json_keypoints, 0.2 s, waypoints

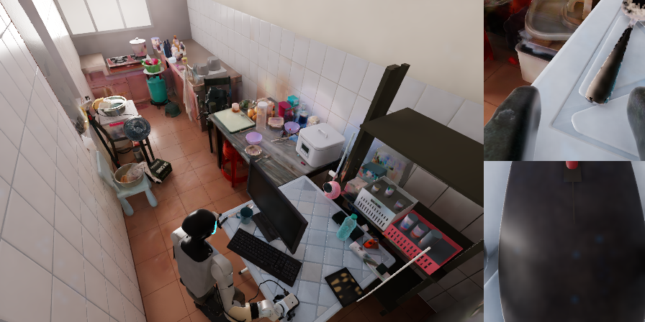R 135 -436 33, 61 -23 -76, -38 -92 -2, 79. L 321 149 65, 98 -4 -20, -2 -100 7, 38. Camera -290 -469 1364, 58 44 -68, 61 -79 0
{"right": {"points": [61.8, -408.1, 123.8, 153.5, -390.1, 33.7, 115.9, -481.8, 31.6]}, "left": {"points": [203.1, 153.4, 89.1, 319.9, 120.1, 66.9, 321.2, 178.3, 63.1]}}

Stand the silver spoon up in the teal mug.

{"right": {"points": [62.8, -408.3, 124.8, 155.4, -389.3, 35.6, 118.5, -481.9, 33.3]}, "left": {"points": [203.1, 153.4, 89.1, 319.9, 120.0, 67.0, 321.2, 178.1, 63.1]}}
